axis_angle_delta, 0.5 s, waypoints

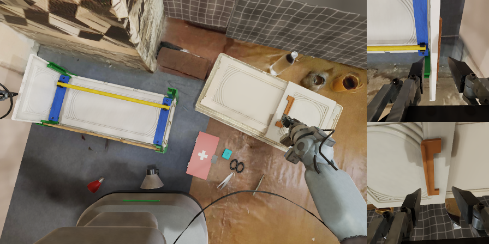R 399 -642 251, 46 -20 -87, 44 90 2, 47. L 496 520 324, 24 -6 -97, 22 98 -1, 35. Camera 303 -199 1137, 9 2 -100, 0 -100 -2

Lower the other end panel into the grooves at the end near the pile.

right position: 2.5 -2.3 -6.3; rotation: -0.92 0.26 0.29 1.1; gripper: 4.6
left rotation: -0.10 -0.54 0.84 0.1; gripper: 3.5
